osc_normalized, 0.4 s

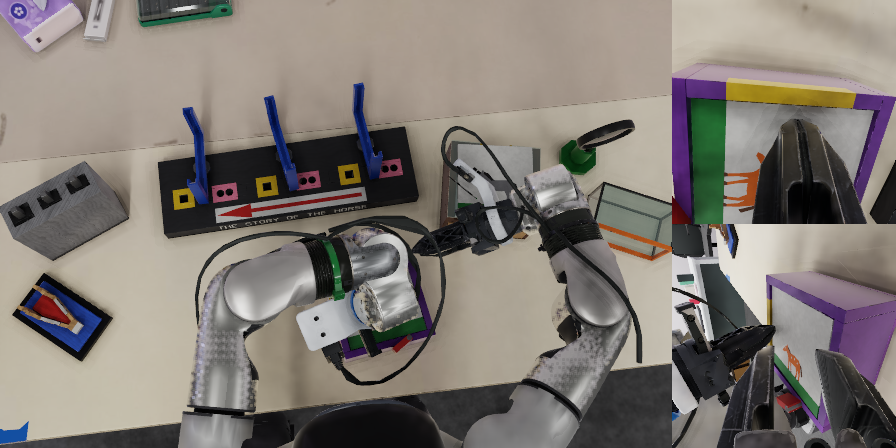R 269 -120 103, -15 88 -45, 8 -44 -90, 23. L 209 -16 72, 12 22 -97, 94 29 19, 0. Camera 70 17 958, 28 -3 -96, -11 -99 0

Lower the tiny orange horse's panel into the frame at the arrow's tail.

[0.000, 0.000, 0.000, 0.000, 0.000, 0.000, 0.43, 0.003, -0.004, -0.038, 0.000, 0.000, 0.000, 1.00]
